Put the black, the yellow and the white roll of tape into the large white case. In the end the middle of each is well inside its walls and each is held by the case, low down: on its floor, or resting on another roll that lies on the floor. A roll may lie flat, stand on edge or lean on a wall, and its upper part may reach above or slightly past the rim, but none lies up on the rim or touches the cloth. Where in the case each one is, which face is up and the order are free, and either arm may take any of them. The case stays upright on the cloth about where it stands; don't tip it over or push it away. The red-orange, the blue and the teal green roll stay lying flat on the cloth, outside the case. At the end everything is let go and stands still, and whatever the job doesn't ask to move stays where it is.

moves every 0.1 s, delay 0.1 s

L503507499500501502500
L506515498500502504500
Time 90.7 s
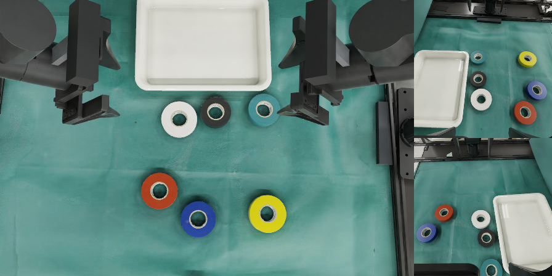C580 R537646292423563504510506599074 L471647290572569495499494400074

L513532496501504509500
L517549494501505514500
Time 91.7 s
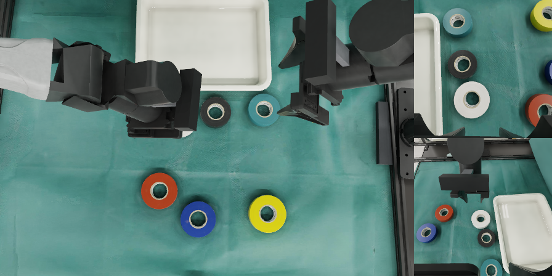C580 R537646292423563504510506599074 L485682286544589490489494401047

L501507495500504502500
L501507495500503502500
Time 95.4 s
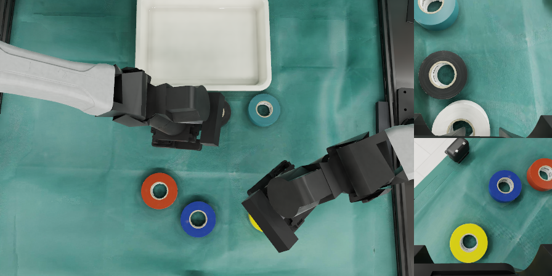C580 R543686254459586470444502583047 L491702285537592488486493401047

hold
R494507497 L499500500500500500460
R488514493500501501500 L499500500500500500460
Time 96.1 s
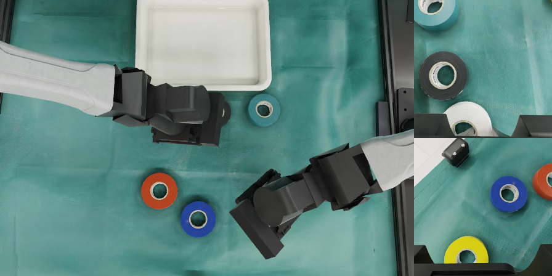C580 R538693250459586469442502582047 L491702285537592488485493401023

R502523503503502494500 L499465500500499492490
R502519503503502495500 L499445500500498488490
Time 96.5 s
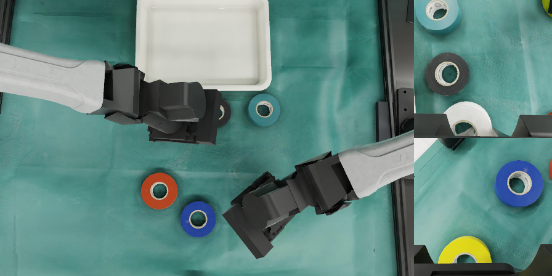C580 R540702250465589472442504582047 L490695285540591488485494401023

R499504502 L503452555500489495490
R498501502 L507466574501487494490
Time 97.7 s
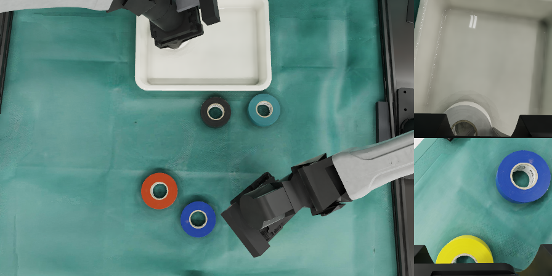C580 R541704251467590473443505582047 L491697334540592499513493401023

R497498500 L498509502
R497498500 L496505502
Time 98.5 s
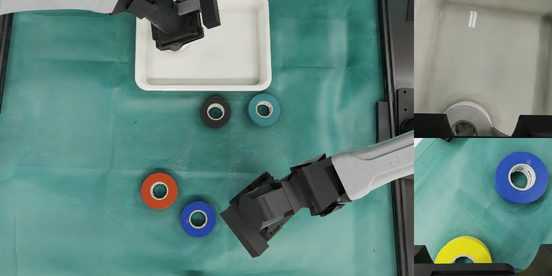C580 R540704251467590473444504583047 L491700334539592498512493401023

hold
hold
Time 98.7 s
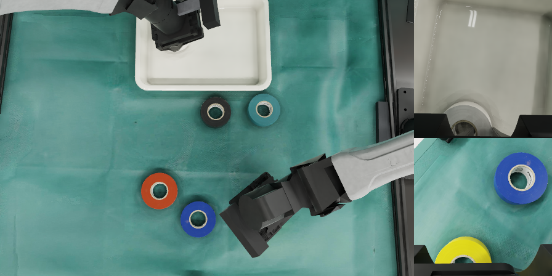C580 R540703251467590473444504583047 L490700334539592498512493401023

L500499502
L500499502
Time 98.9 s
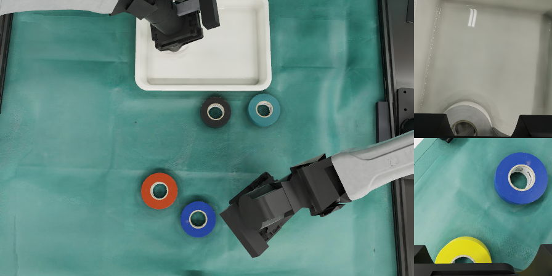C580 R540703251467590473444504583047 L490700334539592498512493401023

hold
hold
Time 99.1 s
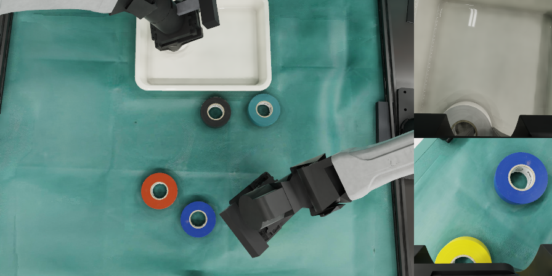C580 R540703251467590473444504583047 L490700334539592498512493401023

hold
hold
R500499500500500501460 L501499500500500500519
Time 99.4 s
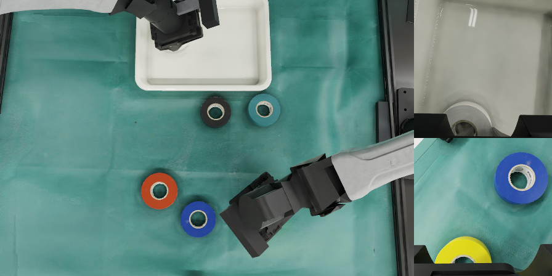C580 R540703251467590473444504583047 L490700334539592498512493401023

R500499500500500501460 L501499500500500500519
R500499500500500501469 L502491501500500498518
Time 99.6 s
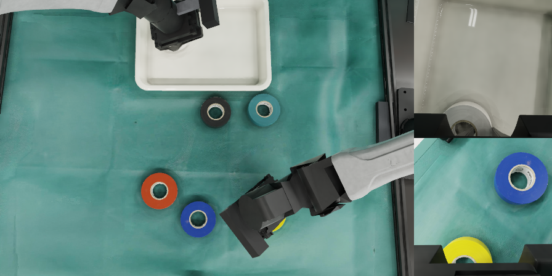C580 R540703251467590473444504583028 L490700334539592498512493401033

R500499500500500500477 L503484501501500497500
R499490500499500503477 L506466502503500493500
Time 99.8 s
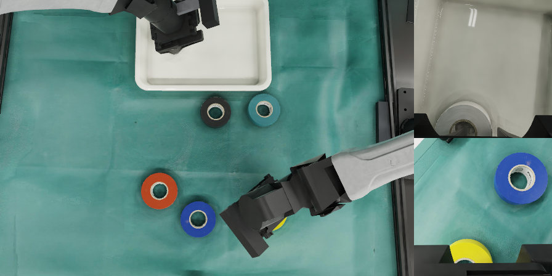C580 R540703251467590473444504583024 L490700334539592498512493401041

R497481499497500506477 L508449504505500490500
R492461503496502510490 L498430499506500488500
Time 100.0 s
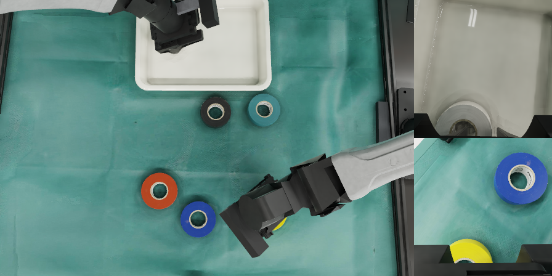C580 R540703251466590473444504583024 L490699334539592498512493401041

R488446509495504512490 L489418494506500488500
R482447532496509508490 L469427485505500490500
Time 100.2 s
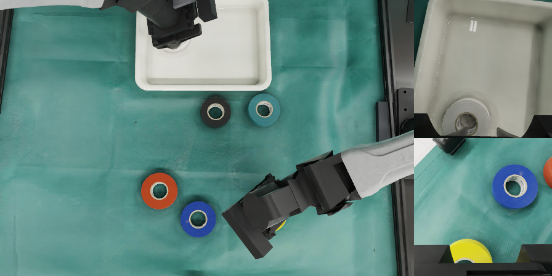C580 R539697250462588471444503583024 L490690334544590500512495401041

R473453552498513504490 L452447478504500492500
R467467567499516503490 L438469471502500496500
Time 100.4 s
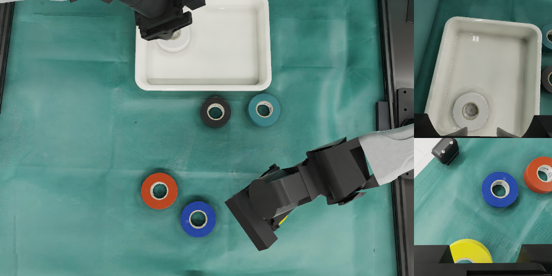C580 R537690256458587473449502586024 L485678332550587504512497401041

R468477570499514503490 L434480470501500497500
R472488571499512501490 L442483473501500497500
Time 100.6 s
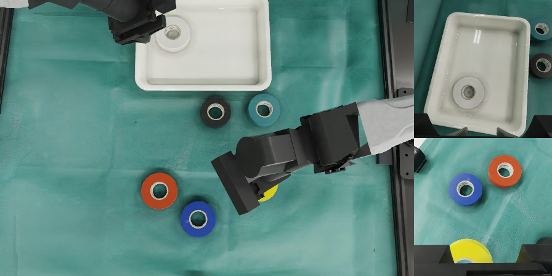C580 R531685269454586479460501592024 L475673327551586504512498401041

R474495571499512499490 L450483476502500496500
R475503570498511498490 L470488485501500497500
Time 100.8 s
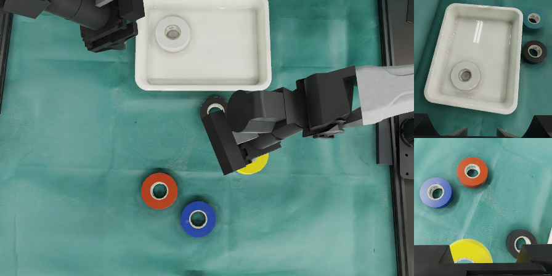C580 R527681282451586484470500595024 L465671323553585505512498401041

R476505570498511497490 L483495492
R475504571498511498490 L493500497
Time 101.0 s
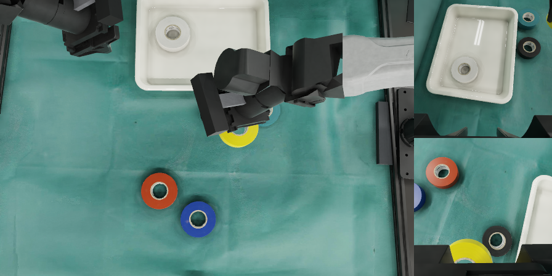C580 R523682294452587489479501598024 L461668321555583506512499401041

R473503571499512499490 L494502497
R473509571499512499490 L495501497
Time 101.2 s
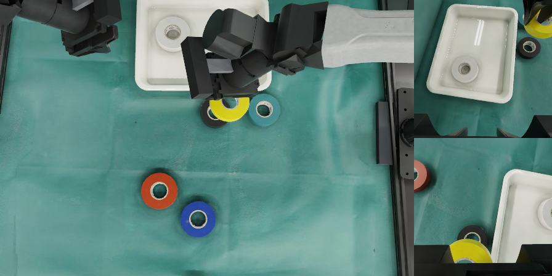C580 R519682307452587493488501599024 L460668321555583506512499401041

R474516570499512499490 L495500497
R480533557498510497490 L496499497
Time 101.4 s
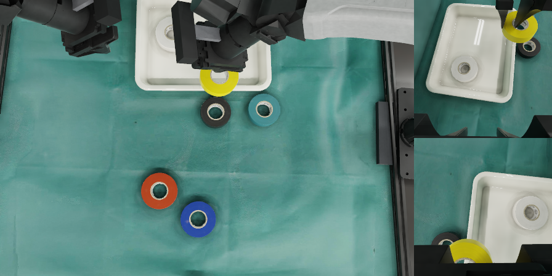C580 R515682320451587498497500600024 L460669321554584506512499401041

R486547544497507495490 L497498498
R492549523497503495490 L499498499
